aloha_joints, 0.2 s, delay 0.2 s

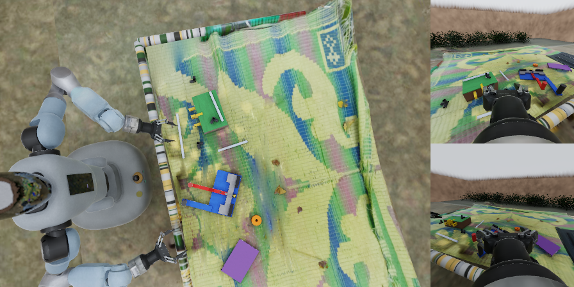R joints -96 61 73 134 40 -33 -24, 418 -336 236, 93 25 -27, 27 -96 2, 104. L joints 51 -34 -11 -136 -75 41 -38, 484 146 192, 82 -31 -49, -36 -93 -1, 72. Camera 634 -57 1429, 2 9 -100, 97 -22 0
[0.896, -0.587, -0.187, -2.381, -1.307, 0.708, -0.662, 0.70, -1.675, 1.071, 1.269, 2.346, 0.697, -0.574, -0.410, 1.00]

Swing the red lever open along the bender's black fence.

[0.266, -0.785, 0.444, -2.237, -1.655, 0.721, -1.052, 0.50, -1.675, 1.071, 1.269, 2.346, 0.697, -0.574, -0.410, 1.00]
